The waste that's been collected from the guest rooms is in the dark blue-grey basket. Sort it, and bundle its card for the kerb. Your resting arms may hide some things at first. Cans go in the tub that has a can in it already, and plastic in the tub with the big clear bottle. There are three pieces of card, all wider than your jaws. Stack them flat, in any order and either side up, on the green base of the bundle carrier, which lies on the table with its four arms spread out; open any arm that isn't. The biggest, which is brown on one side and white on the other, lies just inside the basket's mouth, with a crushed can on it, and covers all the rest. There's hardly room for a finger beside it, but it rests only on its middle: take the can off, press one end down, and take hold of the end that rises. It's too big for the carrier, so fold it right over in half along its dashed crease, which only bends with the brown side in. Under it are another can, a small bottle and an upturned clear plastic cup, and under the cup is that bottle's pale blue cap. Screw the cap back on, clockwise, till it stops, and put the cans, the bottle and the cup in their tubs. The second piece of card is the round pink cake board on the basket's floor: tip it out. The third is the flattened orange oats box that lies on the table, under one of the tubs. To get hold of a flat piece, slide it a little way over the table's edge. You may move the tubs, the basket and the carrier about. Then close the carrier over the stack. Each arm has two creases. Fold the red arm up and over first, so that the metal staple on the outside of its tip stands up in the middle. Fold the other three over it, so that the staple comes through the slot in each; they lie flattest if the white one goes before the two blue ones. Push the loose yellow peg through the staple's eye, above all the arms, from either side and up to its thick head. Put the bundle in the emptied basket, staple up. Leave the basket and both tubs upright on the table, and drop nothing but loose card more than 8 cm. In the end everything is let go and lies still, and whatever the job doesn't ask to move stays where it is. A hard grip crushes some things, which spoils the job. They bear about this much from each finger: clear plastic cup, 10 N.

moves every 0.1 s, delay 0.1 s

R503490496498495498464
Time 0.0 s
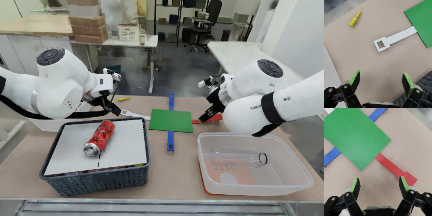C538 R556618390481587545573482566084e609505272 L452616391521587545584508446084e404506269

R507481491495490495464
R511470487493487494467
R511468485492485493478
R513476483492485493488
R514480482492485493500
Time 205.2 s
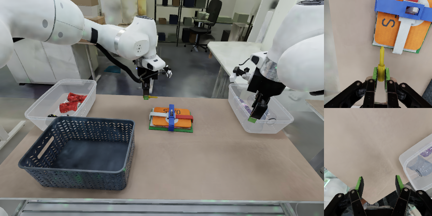C538 R589593364509598515549482586070e625513242 L489615417500600500508500400014e419524321

L525501481500509501490
L514501488500505501490
L511507492500503500490
L509512493500504500490
L513514490500504500490
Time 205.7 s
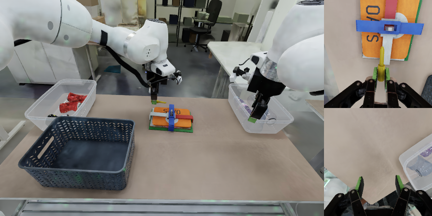C538 R589593364509598515549482586070e625513242 L499617410500600499496499400014e422524320

L507512494
L500510500
L498512501
L500510500
L500507499
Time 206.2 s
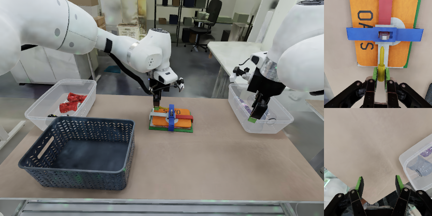C538 R589593364509598515549482586070e625513242 L501623408500600499494499400014e423525322

L500506500
L500507500
L500508500
L500504499
hold
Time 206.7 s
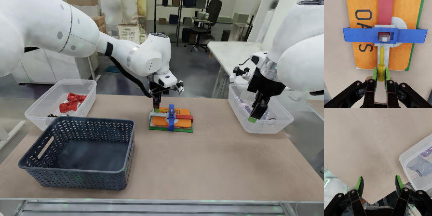C538 R589593364509598515549482586070e625513242 L501626408500600499494499400014e423526322

hold
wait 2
L504499498
L509499496
L513499497
L513501499
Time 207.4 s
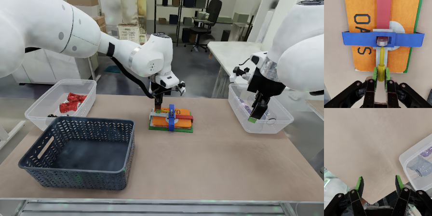C538 R589593364509598515549482586070e625513242 L504626407500600500494500400014e424526322

L512503501
L512503500
L512501500
L511500500
L509501500
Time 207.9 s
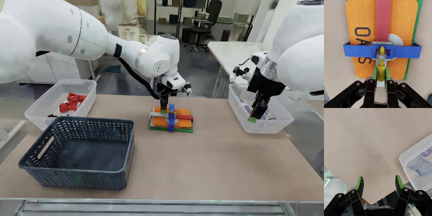C538 R589593364509598515549482586070e625513242 L510627406500600500494500400014e427529324

L504501500
L504500500
L506500500
L508500500
L508501500
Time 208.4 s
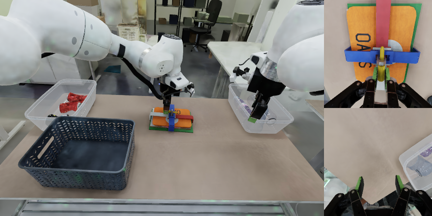C538 R589593364509598515549482586070e625513242 L513627406500600500494500400014e428530325

L504501500
L502501500
hold
hold
L501489500500501496490
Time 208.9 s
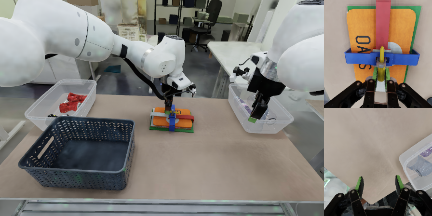C538 R589593364509598515549482586070e625513242 L515627406499600500494500400014e429530325

L501478500500501493490
L499470499499500491490
L498470498499500491490
L501484498499501494490
L500496499
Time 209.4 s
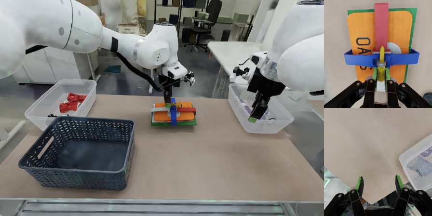C538 R589593364509598515549482586070e625513242 L515616406511599499494500400014e425526322

L502501499
L502498500
L501497501
L500498500
hold
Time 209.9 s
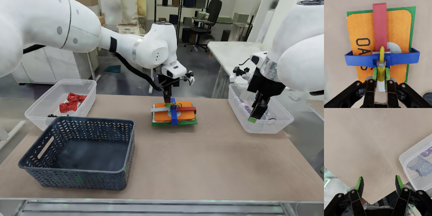C538 R589593364509598515549482586070e625513242 L515616406512599499493500400014e424525321

hold
L494485495
L489471491
L483455486500500501490
L481451484
L479455482500500501490
L477460481
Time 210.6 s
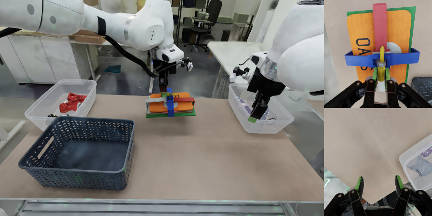C538 R589593364509598515549482586070e625513242 L508597401511599499493500400014e421518311

L477472480
L478480481499499500490
L476490481
L475493481
L473496479
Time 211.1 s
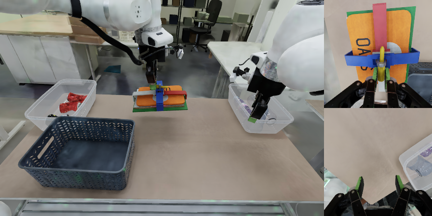C538 R589593364509598515549482586070e625513242 L496584391510599498494499400014e417510294

L474498479501500500490
L474500479
L474501480501499500490
L473500480
L474499480
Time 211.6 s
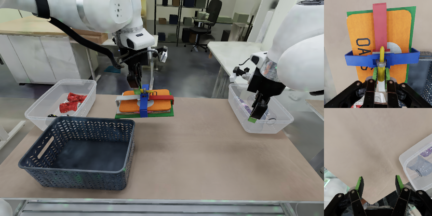C538 R589593364509598515549482586070e625513242 L482583379509600499494500400014e416507274

L475499479
L474499479500499500490
L474500479
L474500479
L474499479e490505472
